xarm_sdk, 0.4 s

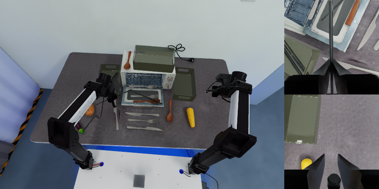R 390 -421 208, 49 0 -87, -2 -100 0, 24. L 376 177 138, 35 -28 -90, -87 -44 -21, 5. Camera -90 8 939, 52 0 -85, 4 -100 2
right.set_servo_cartesian([390.1, -420.9, 207.9, -179.8, -29.0, -1.1])
right.set_gripper_position(231)
left.set_servo_cartesian([376.2, 177.3, 138.1, -166.9, -23.2, -68.6])
left.set_gripper_position(52)

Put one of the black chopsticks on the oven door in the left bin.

right.set_servo_cartesian([389.9, -420.8, 207.9, -179.7, -29.0, -1.1])
right.set_gripper_position(234)
left.set_servo_cartesian([380.8, 214.6, 141.8, -169.7, -23.2, -47.4])
left.set_gripper_position(0)
